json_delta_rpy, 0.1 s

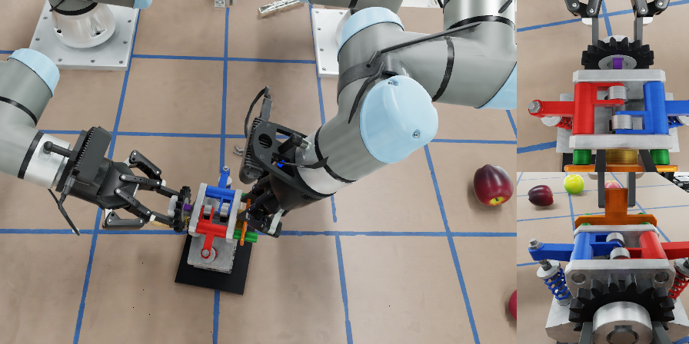R 571 -85 159, 16 87 -46, 98 -18 0, 42. L 595 45 213, -8 -46 -88, -98 18 -1, 25. Camera 866 18 799, -50 6 -87, 2 100 6

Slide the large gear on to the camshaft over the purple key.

{"right": {"position": {"x": 0.3, "y": 1.3, "z": 0.4}, "grip": 0.34}, "left": {"grip": 0.13}}
